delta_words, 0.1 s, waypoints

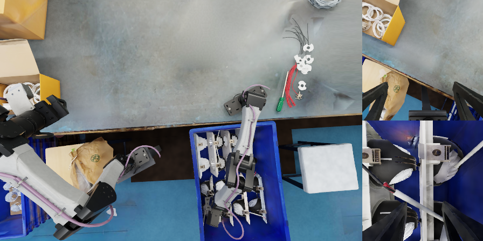R 156 1041 -414, 10 92 -37, -99 7 -10, 47. L -446 545 72, -22 88 42, 87 -2 49, 90. Camera 1179, -4 100 7, 100 4 0

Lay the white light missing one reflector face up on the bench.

R right 2 down 16 near 4 tipnear 1 close 1 L right 0
